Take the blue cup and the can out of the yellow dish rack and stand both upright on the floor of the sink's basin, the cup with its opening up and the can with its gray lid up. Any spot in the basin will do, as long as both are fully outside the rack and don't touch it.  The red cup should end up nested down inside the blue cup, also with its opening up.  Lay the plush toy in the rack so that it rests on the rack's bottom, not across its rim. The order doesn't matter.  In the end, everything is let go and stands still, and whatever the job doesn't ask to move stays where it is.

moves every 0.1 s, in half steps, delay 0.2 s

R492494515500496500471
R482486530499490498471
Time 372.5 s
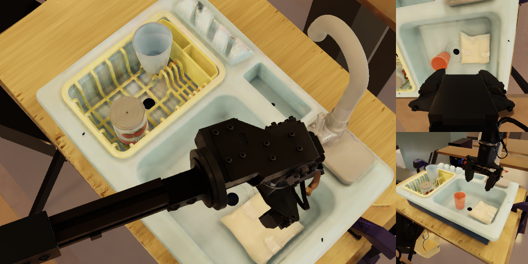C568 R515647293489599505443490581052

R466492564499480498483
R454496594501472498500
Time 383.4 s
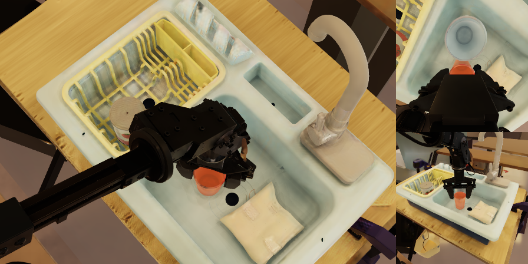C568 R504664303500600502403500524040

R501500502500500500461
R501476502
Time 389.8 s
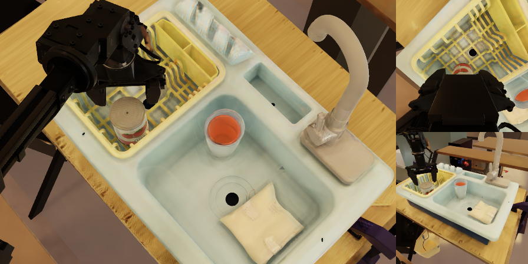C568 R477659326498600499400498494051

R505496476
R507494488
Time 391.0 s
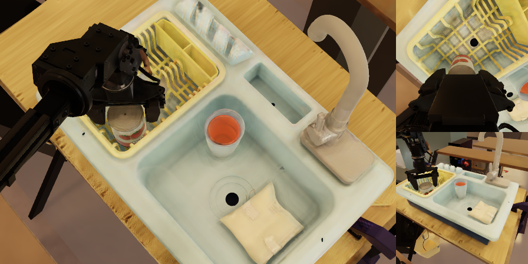C568 R478660321499600500400499495051

R500500500500500500460
R500500500500500500460
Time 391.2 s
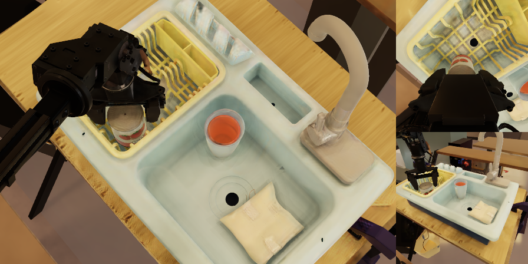C568 R478659321499600500400499495051

R501500502500500500460
R500500500500500500460
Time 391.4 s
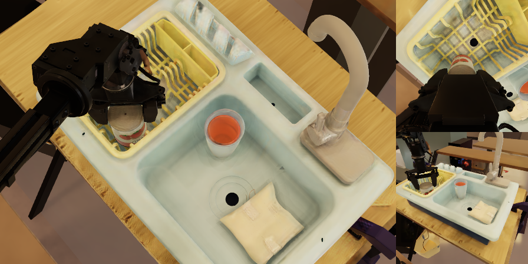C568 R478659321499600500400499495045

R500500500500500500460
R501478502
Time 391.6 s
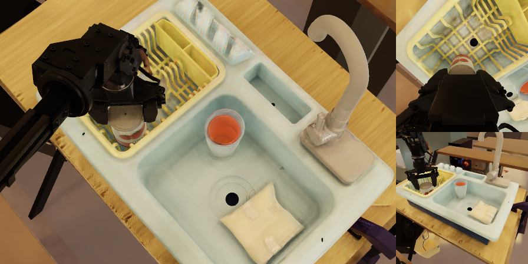C568 R478659321499600500400499495045

R501456502
R507416496
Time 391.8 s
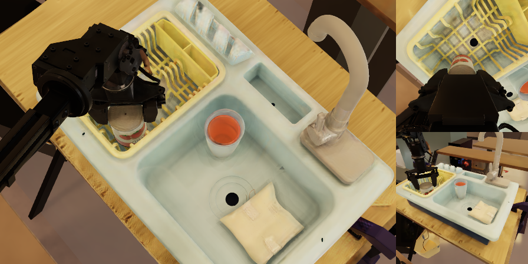C568 R478659321499600500400499495045

R515384494504498499490
R536400479506496498490
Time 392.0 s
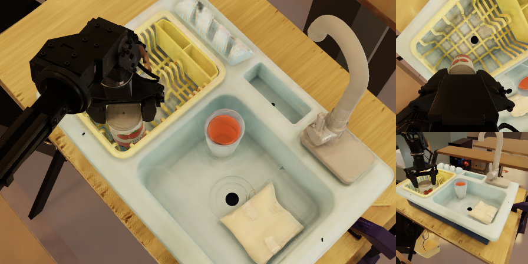C568 R478655320498600498400497494045

R550432465504496499490
R556480457502498499490
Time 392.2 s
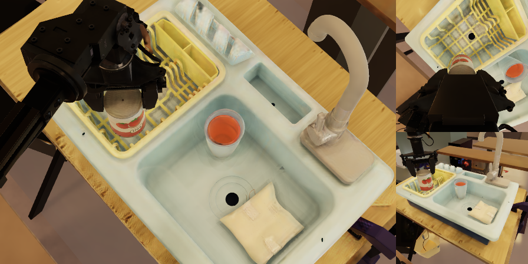C568 R479644319498600499400498491045

R558508456502500499490
R563546451502498499490
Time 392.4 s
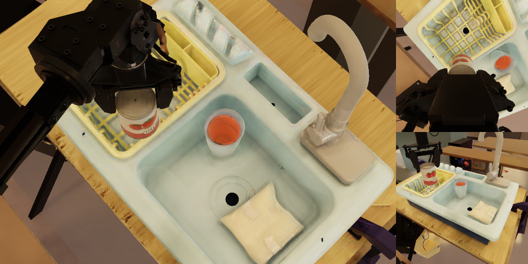C568 R484640316498600499401498488045

R571574442501496502490
R555586451
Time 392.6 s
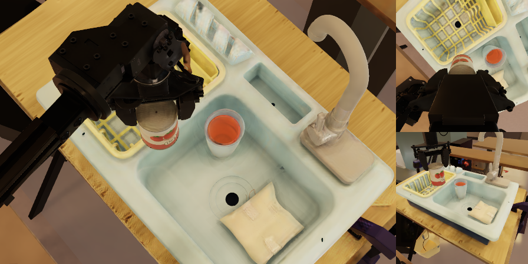C568 R490641312500600500401500485045

R536588465499504502490
R514572483
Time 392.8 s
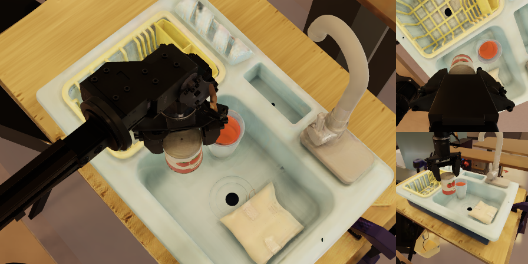C568 R497648306502600502402502483045

R502556493497502505490
R500538500
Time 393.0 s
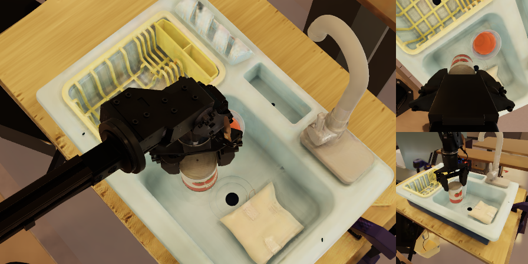C568 R500657303503600502401503483045

R498530499
R498518501
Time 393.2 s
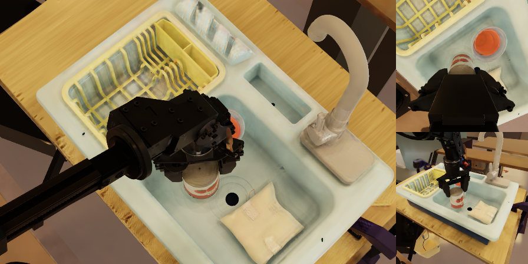C568 R501659303503600502401503484045

R498510501
R499506502
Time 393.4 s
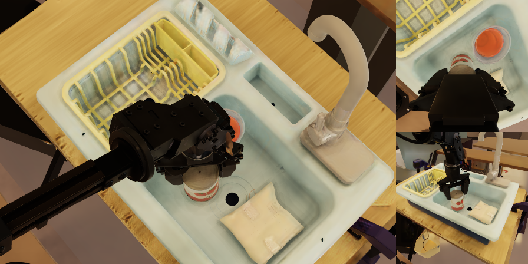C568 R501662303502600501401502484045

R496506501
R496506501
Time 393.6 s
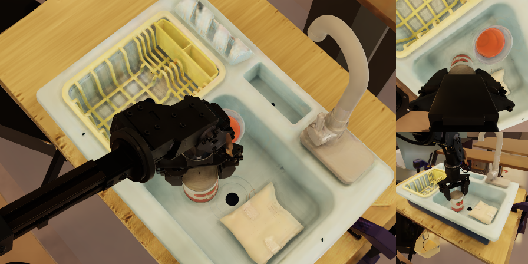C568 R501662303502600501401502484045

R499504502
R499504502
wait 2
